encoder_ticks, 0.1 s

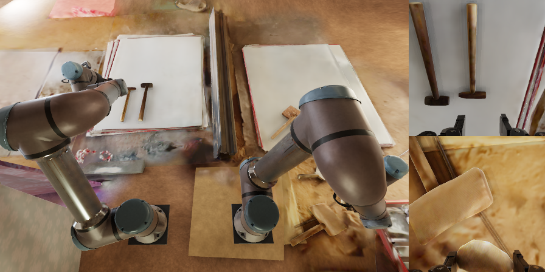R joints -1 -77 130 -142 -98 4, 85 -655 98, -15 1 -99, 99 -8 -15, 66. L joints 106 -58 95 -160 -98 14, 712 516 219, 56 0 -83, 0 100 0, 42. Camera -133 -41 1069, 51 2 -86, -1 -100 -2
2034,1172,3522,433,933,2093,66,3250,1387,3131,232,930,2203,42

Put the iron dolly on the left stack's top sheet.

2034,1160,3517,448,933,2093,26,3250,1387,3131,232,930,2203,42
